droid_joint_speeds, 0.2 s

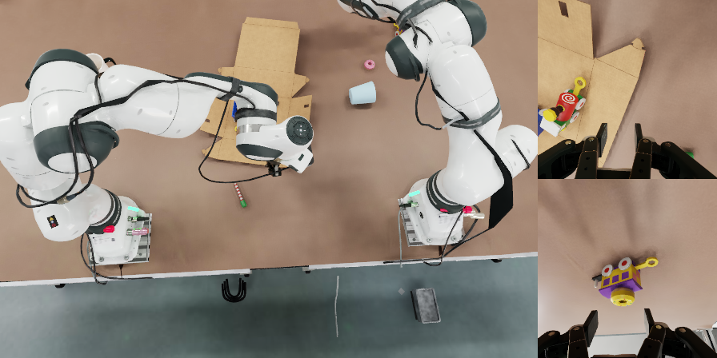R joints 32 56 -28 -70 -17 103 -60, 686 -521 116, -14 -69 -71, 98 -19 -1, 60. L joints -70 21 -11 -120 21 127 -13, 147 13 101, 19 22 -96, -97 -11 -21, 38. Camera -255 16 1139, 31 0 -95, -6 -100 -1

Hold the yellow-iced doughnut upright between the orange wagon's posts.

[0.00, 0.00, 0.00, 0.00, 0.00, 0.00, 0.00, 0.32, -0.22, -0.05, 0.05, -0.11, 0.07, -0.01, -0.92, 0.59]
